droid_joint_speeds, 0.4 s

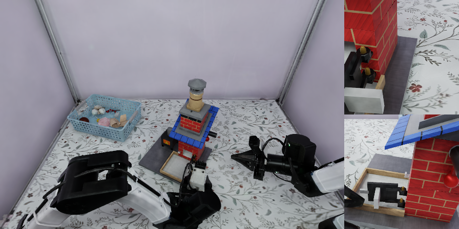R joints 17 82 13 51 -50 -21, 248 -188 129, 37 91 -20, 93 -35 13, 0. L joints -81 133 72 26 -60 -32, 224 -70 47, 92 -28 -28, -29 -96 0, 48. Camera -184 17 678, 77 1 -64, 1 -100 -1

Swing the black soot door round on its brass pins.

[0.00, 0.00, 0.00, 0.00, 0.00, 0.00, 1.00, 0.01, 0.01, -0.01, 0.03, 0.00, 0.01, 0.49]
